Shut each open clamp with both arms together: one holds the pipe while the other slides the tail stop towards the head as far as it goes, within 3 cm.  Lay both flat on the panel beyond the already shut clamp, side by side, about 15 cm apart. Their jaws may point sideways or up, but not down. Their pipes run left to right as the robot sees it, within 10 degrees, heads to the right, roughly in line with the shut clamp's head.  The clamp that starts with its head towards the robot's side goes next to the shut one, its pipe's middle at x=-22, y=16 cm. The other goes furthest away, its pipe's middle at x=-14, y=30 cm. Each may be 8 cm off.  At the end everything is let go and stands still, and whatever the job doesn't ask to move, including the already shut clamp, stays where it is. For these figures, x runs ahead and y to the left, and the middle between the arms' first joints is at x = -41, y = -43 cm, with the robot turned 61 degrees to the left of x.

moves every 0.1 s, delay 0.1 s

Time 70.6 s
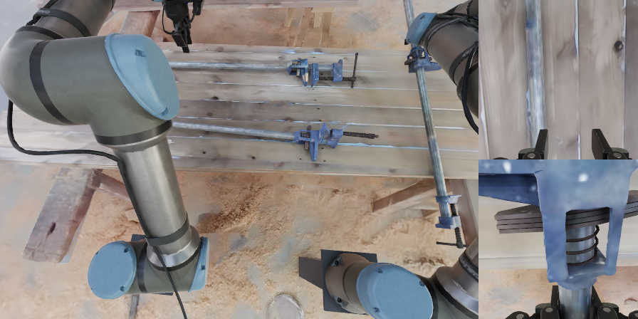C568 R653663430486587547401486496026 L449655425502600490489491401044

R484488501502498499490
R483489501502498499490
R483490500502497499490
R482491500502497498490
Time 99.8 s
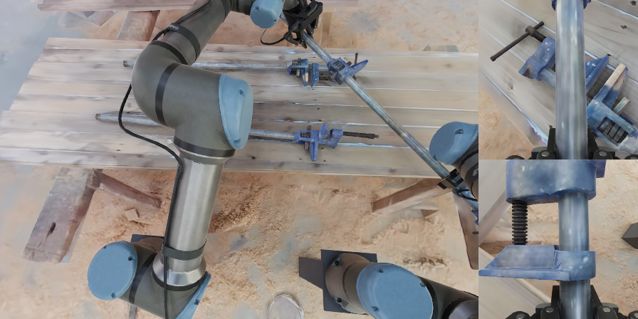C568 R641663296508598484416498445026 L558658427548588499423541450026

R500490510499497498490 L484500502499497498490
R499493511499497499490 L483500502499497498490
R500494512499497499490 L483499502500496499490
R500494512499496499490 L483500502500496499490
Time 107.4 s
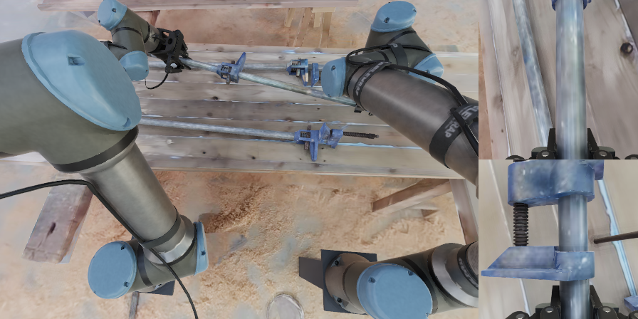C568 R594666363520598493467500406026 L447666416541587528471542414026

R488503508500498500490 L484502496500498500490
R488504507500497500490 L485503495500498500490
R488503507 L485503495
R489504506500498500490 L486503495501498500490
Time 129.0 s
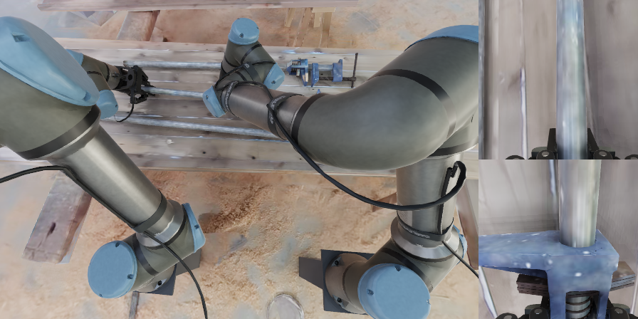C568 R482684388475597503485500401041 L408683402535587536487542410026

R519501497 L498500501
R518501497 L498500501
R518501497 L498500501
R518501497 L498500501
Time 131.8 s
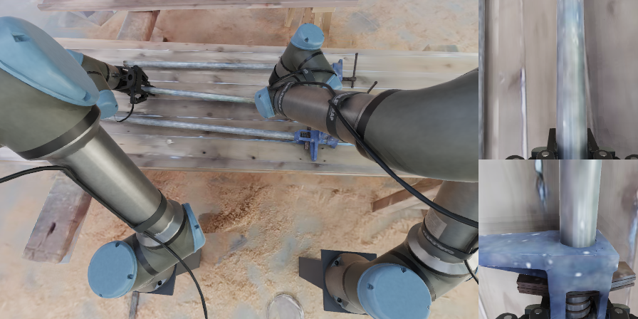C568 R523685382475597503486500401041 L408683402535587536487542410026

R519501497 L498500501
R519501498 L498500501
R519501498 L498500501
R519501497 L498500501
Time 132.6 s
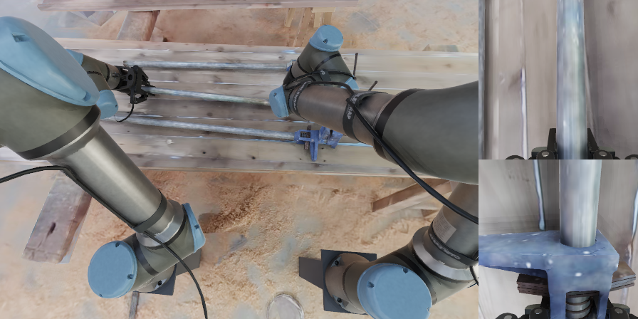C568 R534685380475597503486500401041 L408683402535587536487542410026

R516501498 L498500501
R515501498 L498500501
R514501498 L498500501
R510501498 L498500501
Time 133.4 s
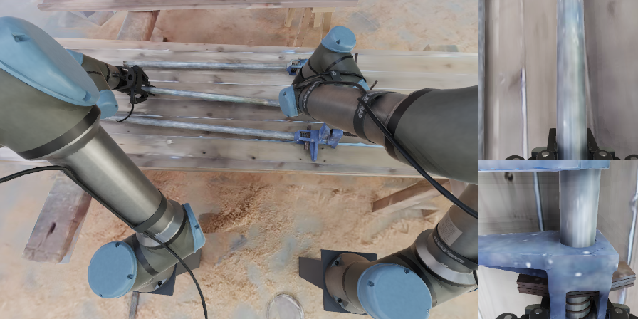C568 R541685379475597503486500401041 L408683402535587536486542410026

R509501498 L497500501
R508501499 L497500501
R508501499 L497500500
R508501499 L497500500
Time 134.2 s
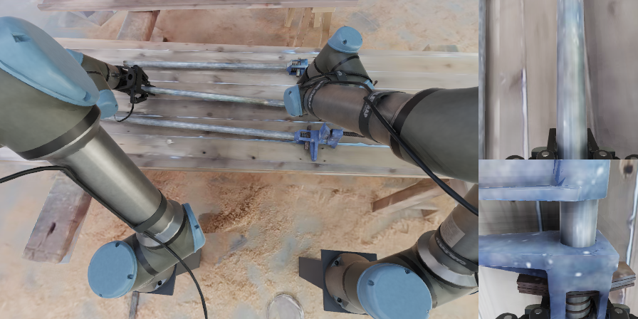C568 R545686379475597503486500401041 L408683402535587536486542410026

R505501499 L497501500
R506501499 L497501500
R506501499 L497501500
R506501499 L497501500
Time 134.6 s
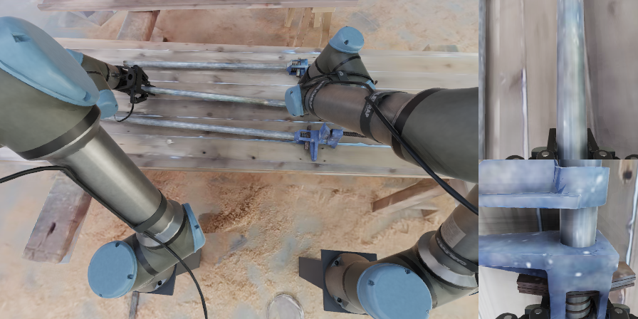C568 R546686379475597503486500401041 L408683402535587536486542410026

R506501499 L497501500
R506501499 L497501500
R506501499 L497501500
R505500499 L497501500
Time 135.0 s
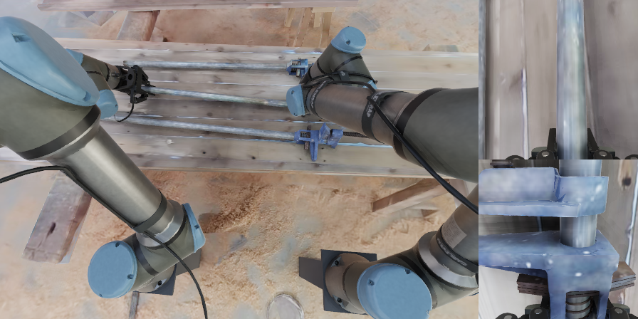C568 R547686379475597503486500401041 L408683402535587536486542410026

R506501499 L497501500
R506501499 L497501500
R506501499 L497501500
R505501499 L497501500
R505501499 L496501500
R505500499 L496500501
R505500499 L496500501
R505501499 L496500501
R504501499 L496500501
R504501499 L496500501
R502500499500500499517 L495502500497499502490
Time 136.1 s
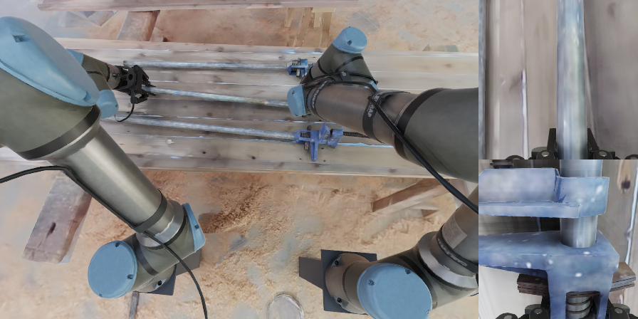C568 R547686378475597503486500401041 L409683402535587536486542410026

R501499498500500500517 L495503500494499503490
R501499498500500500517 L494507498488499503490
R500498499500500501514 L496509497484499503490
R500498501 L497512496481499503490
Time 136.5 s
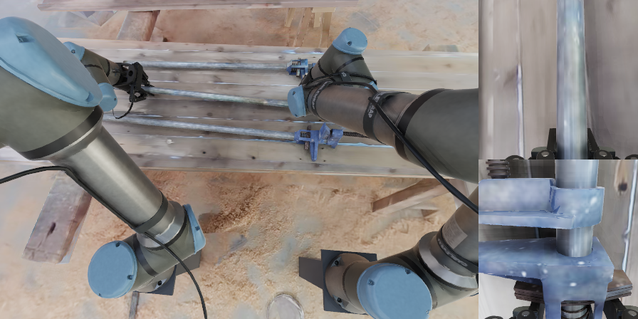C568 R548686378475597503486499401058 L407685401532591525486531406026

R500498501 L497512496480499503490
R500498501 L498511497484500502490
L498508497489500502490
L499506498495500501514
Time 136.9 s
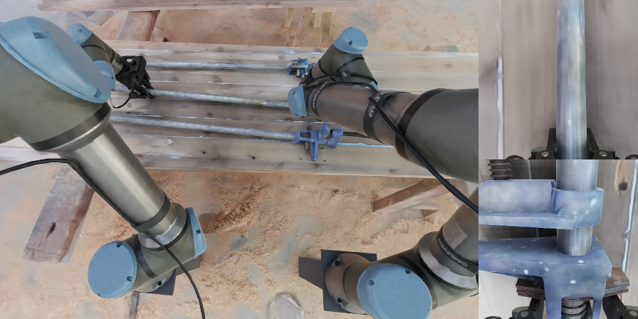C568 R548686378475597503486499401058 L407687401529595507486511402026

L499504498497500501511
L499503499499500500511
L500503499499500500505
L500504499
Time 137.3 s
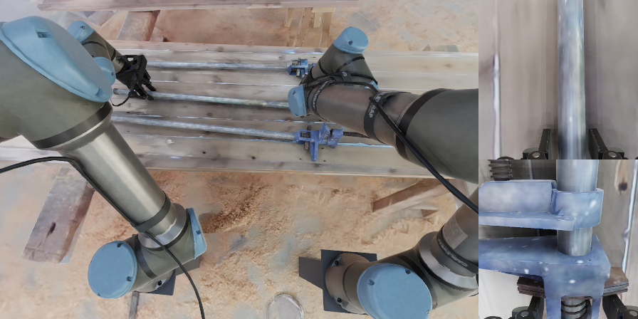C568 R548685378475597503486499401058 L407687401529596505486510401037

L500504498
L500504498
L500504498
L499504498
L499504498
L500503498
R500495500 L500498499499500500507
R500489500 L500492499499500500507
R500476500 L499477499499500500507
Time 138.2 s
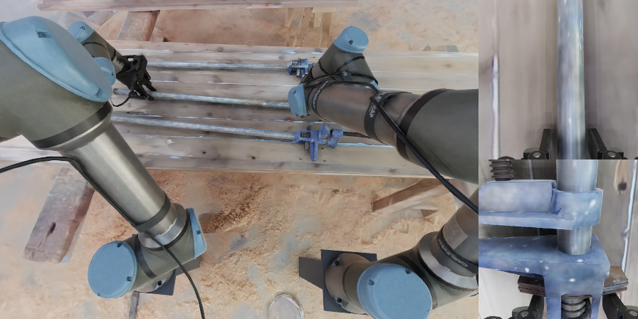C568 R548684378475597503486499401058 L407687400529596505486509401043

R500466500 L499466499
R500458500 L499458500
R500456500 L499456500
R500454500 L499455500
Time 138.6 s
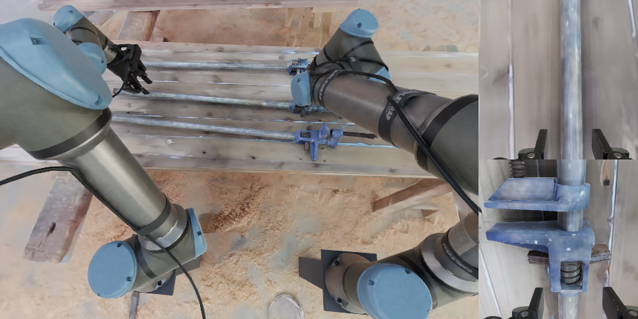C568 R548670378475597503486499401058 L407673400529596504486509401044

R500454500 L499455499
R500458500 L499458499
R500462500 L499461499
R500477500 L499477500
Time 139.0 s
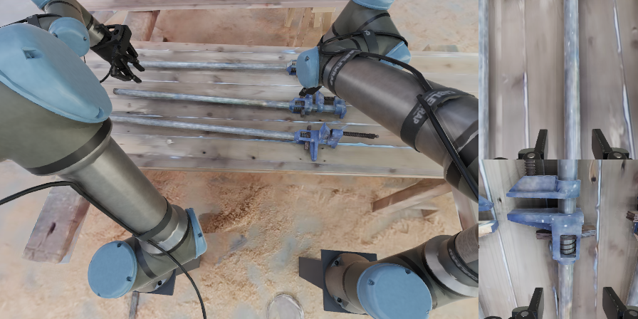C568 R548654378475597503486499401058 L407657400529596504486509401044

R500490500 L499491500
hold
hold
hold
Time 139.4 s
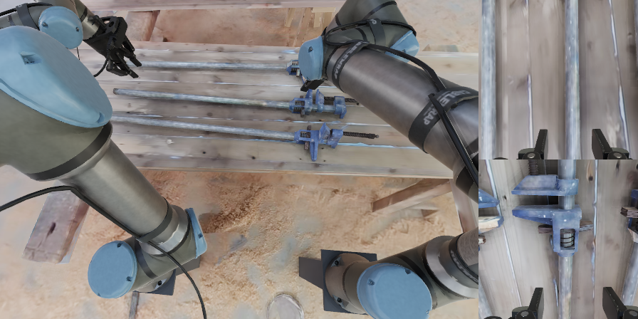C568 R548651378475597503486500401058 L407654400529596504486509401044

hold
hold
hold
hold
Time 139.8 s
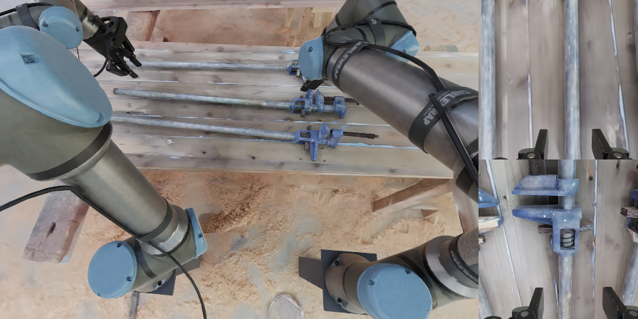C568 R548651378475597503486500401058 L406654400529596504486508401044

hold
hold
hold
hold
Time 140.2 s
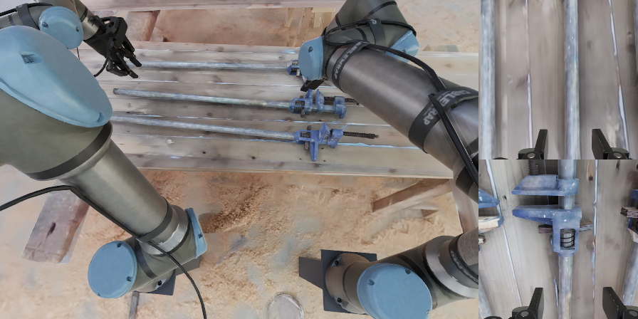C568 R548651378475597503486500401058 L406654400529596504486508401044

hold
hold
hold
hold
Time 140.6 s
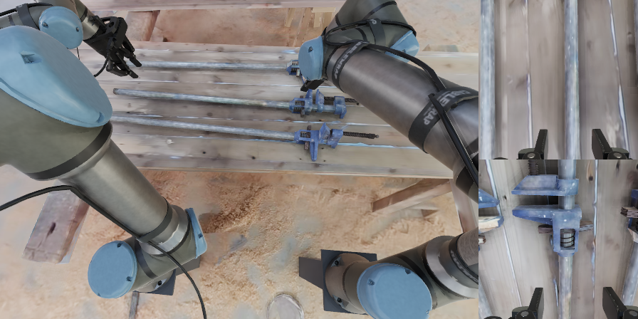C568 R548651378475597503486500401058 L406654400529596504486508401044

done
